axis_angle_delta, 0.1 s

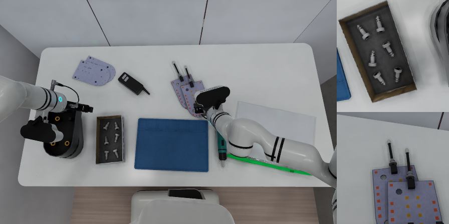R 432 -98 60, 56 18 -81, 31 -95 0, 31. L 375 313 147, 19 -14 -97, 19 98 -10, 32. Camera 157 -2 852, 28 4 -96, 2 -100 -3

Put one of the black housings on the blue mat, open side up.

right rotation: -0.51 -0.69 -0.51 0.1; gripper: 3.0
left position: -1.7 1.6 -0.2; rotation: 0.24 0.89 0.38 9.3; gripper: 3.2
